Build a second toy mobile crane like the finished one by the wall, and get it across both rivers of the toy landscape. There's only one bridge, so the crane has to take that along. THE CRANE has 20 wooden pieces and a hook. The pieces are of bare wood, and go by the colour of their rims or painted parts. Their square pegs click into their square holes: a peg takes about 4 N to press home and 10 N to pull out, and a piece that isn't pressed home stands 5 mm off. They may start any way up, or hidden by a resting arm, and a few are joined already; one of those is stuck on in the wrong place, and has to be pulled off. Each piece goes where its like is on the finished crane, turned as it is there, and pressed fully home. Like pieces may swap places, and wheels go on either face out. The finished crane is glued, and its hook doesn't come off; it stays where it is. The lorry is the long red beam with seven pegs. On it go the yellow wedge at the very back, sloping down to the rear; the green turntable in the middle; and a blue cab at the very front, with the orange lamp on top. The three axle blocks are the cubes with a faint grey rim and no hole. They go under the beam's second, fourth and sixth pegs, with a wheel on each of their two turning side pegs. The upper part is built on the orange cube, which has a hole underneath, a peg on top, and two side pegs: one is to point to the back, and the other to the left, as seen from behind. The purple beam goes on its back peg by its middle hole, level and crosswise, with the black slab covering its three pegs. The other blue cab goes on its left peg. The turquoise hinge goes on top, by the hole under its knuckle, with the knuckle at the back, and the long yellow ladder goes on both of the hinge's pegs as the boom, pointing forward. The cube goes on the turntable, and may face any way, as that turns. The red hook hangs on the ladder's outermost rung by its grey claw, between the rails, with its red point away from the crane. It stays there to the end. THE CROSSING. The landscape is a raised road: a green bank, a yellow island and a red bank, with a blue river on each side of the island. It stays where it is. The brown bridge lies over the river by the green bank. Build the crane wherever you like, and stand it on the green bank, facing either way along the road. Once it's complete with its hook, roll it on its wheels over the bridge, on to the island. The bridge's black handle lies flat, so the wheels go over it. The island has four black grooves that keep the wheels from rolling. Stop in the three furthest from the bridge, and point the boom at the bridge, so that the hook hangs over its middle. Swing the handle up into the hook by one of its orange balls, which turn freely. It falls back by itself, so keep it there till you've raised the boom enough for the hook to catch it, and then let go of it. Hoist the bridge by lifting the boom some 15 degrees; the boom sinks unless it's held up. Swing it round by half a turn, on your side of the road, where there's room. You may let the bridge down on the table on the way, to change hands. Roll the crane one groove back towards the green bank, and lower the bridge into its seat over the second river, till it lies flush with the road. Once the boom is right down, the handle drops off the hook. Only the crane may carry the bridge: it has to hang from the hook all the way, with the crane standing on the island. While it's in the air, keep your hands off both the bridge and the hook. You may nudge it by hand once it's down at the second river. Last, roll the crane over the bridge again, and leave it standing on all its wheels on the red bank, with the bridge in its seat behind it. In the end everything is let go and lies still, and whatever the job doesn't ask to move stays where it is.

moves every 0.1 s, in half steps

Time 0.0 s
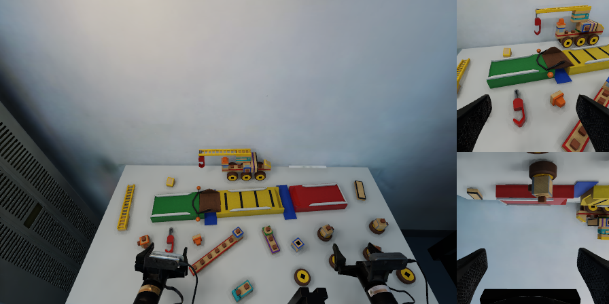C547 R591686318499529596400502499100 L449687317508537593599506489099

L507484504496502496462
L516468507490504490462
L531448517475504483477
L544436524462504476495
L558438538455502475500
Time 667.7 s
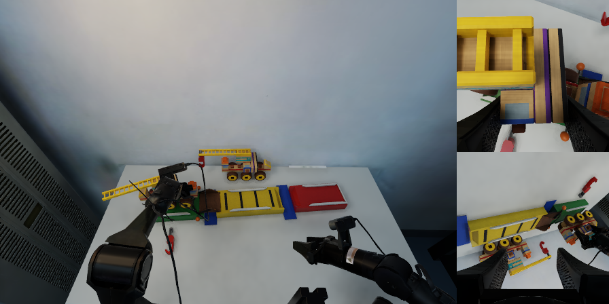C547 R548671313440560554420455461054 L443689366481586548594501535063

L504494507506502497490
L503492508506502497490
L501492507506500497490
L501492507507500499490
L501492507
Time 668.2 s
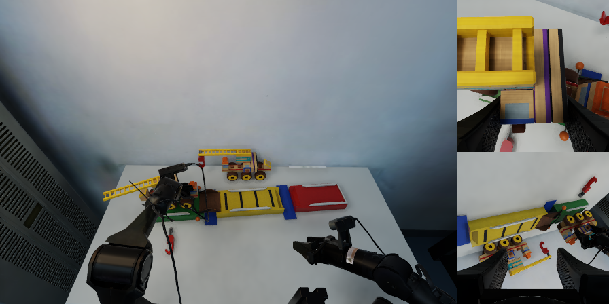C547 R548671313440560554420455461054 L444689366482586548594500535063

L501490507
L501490507
L500488508
L500488508
L501488507
L501490507
L501490507
L501488507
L500488508
L500488508
L500488508
L501488507
L501488507
L501490507
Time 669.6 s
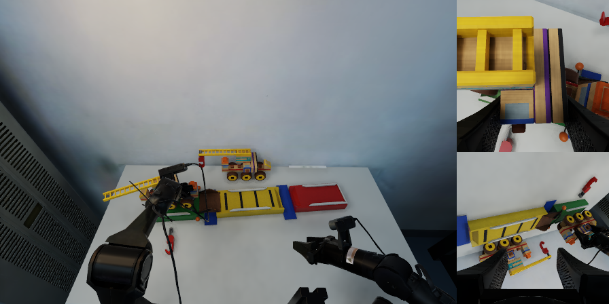C547 R548671313440560554420455461054 L444689366482585549594500535063

L500490506
L500490506
L500490506
L500490506
L500490506
L500490506
L500492503
L499494501
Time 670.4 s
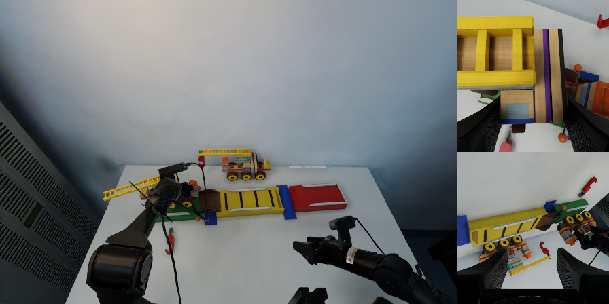C547 R548671313440560554420455461054 L444689367482585550594499534063

L499496501
L499496501
L499496501
L499498499499500501490
L497500497
L497504494496500501490
L497508492494498500490
L497510492
L497512492
L496512493
L496512493
L497510494
L497510494
L497510494
L497510494
L497510494
L497510494
L497508494
L499506496
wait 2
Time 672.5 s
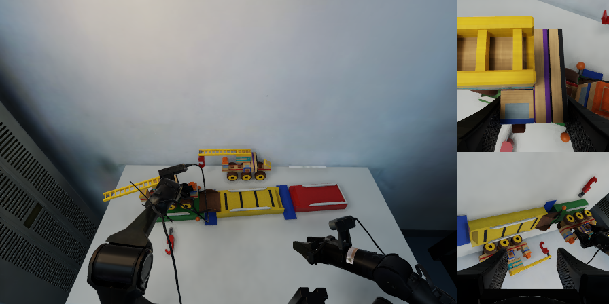C547 R548671313440560554420455461054 L443690366482586548594500535063

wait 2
L500500497
L501502496
L500506494497500500490
L500510494
L501512496
L501514499
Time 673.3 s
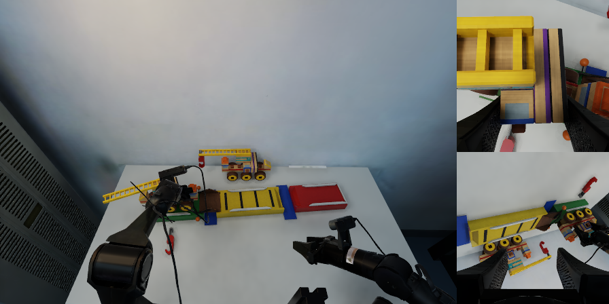C547 R548671313440560554420455461054 L443692365482587546593501535063

L503512503
L503508506
L503506506
L501506504
L501506501
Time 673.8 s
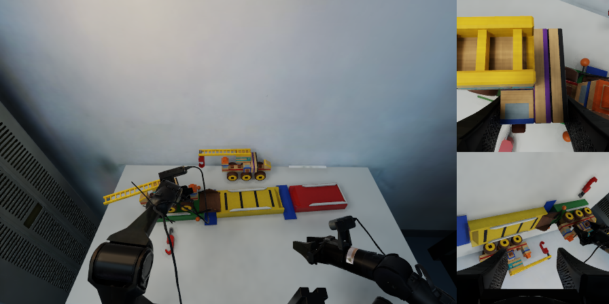C547 R548671313440560554420455461054 L443693365482586547593500536063

L501506501
L501506501
L501504501
L501504501
L501504501
L501504501
L501504501
L501504501
L501504499
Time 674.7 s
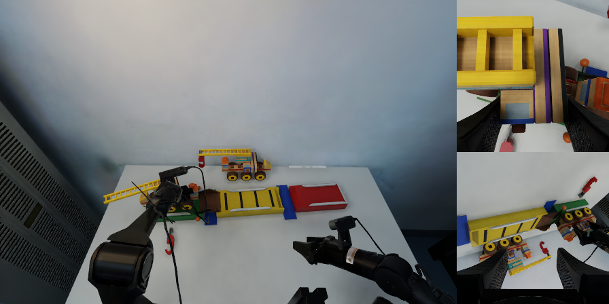C547 R548671313440560554420455461054 L443693366482586548594501535063

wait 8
L499500499
L499498499
L499496499497502500490
L499494499497506500490
L497496497497508500490
L496498499497508500490
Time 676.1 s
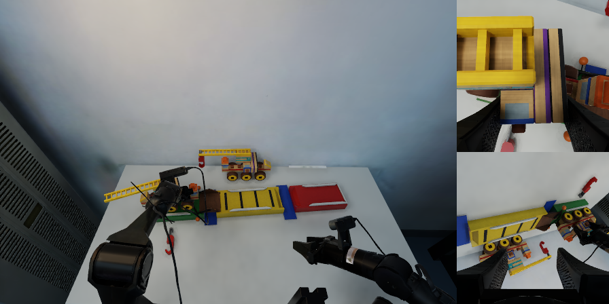C547 R548671313440560554420455461054 L443693365483586548595501533063

L499502499
L499504499
L499504499
L499504499500502500490
L497504497500510500490
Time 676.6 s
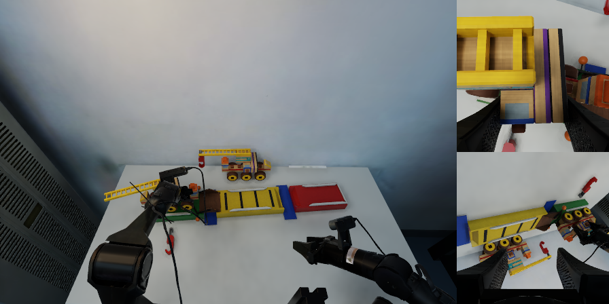C547 R548671313440560554420455461054 L443693366484586548595501531063

L496504496500516500490
L496504493497522500490
L496504490497526500490
L496502490497528500490
L496504490497528500490
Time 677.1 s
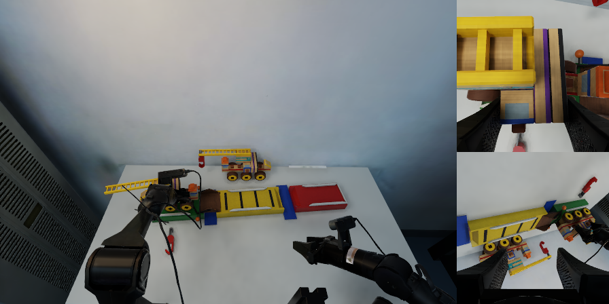C547 R548671313440560554420455461054 L442693365492586550599501515063

L497504492497522500490
L499504493497518500490
L500504494499512499490
L500504494499506499490
L501504496
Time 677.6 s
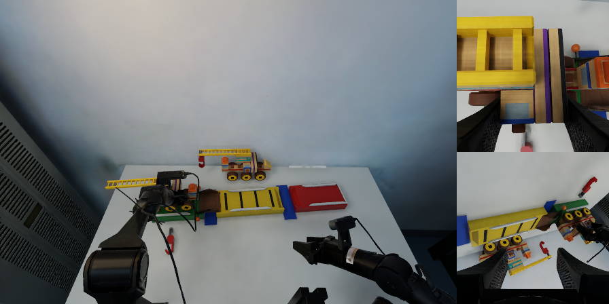C547 R548671313440560554420455461054 L441693365496586551600501506063

L501504496
L501504496
L501504496
L501502496
L501504496
L501504496
L501502496
L501502496
L501504496
L501504496
L501502496
L501502496
L501504496
L501502496
L501502496
L501504496
L501504496
L501502496
L501502496
L501502496
L501502496
L501504496
L501502496499502501516
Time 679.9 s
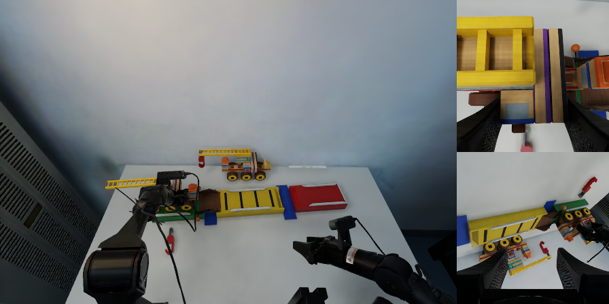C547 R548671313440560554420455461054 L441693365496586551600501506064

L501502496499500501516
L501502496499500501513
hold
L503494494
L503488492
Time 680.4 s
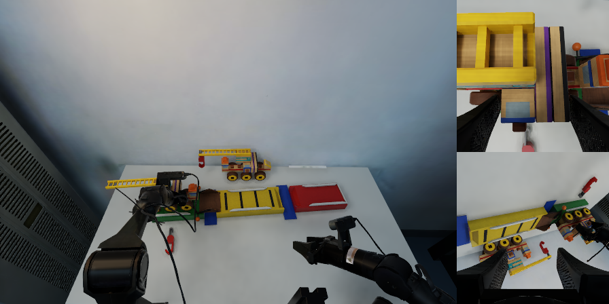C547 R548671313440560554420455461054 L441693364496586551600502506078

L504464484
L504444476
L503440460492500497500
L501444450487500499500
L498498422470500499500
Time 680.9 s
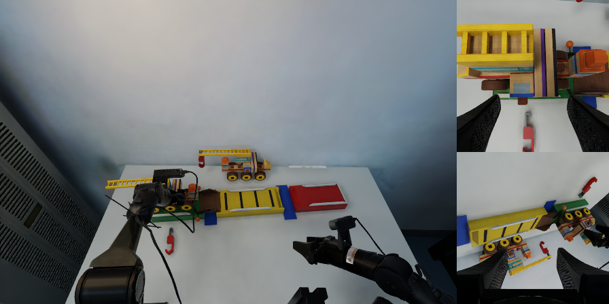C547 R548671313440560554420455461054 L441684358496588548600501506078

L494548398455498497500
L491590384441498497500
L493612374432498495500
L495612368428498493472
L498606363425498493472
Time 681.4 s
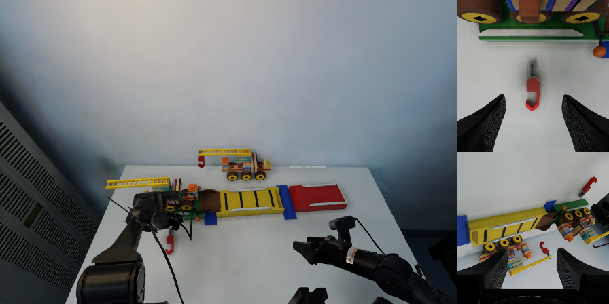C547 R548671313440560554420455461054 L440699338498599515600501507065

L503578384438500494485
L503554407450500496500
L501528442470500496500
L499514467482500499500
L500506480489500497500
